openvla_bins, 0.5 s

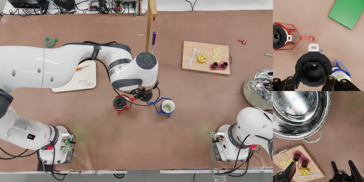R 700 -62 870, -33 11 94, -54 79 -28, 70. L 48 16 862, 3 32 95, 84 -52 15, 45. Camera 1045, -1 -36 -93

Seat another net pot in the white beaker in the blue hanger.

171 151 126 121 142 137 211 171 148 129 129 120 107 14
